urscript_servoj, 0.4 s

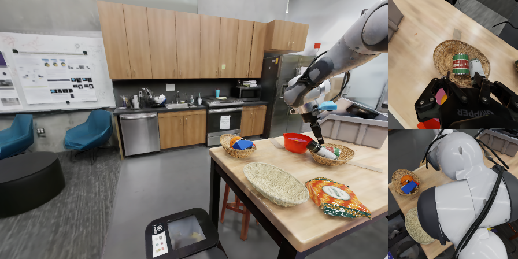R joints -18 19 -16 -106 -21 110 -54, 421 -392 99, -43 -23 -87, -49 87 1, 75. Camera 63 500 414, 85 -42 -33, -45 -89 -1
servoj([-0.3214, 0.3274, -0.2807, -1.8504, -0.3710, 1.9252, -0.9384])
rq_move(40)

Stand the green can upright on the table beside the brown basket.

servoj([-0.3123, 0.3053, -0.2844, -1.8781, -0.4176, 1.9371, -0.9555])
rq_move(38)
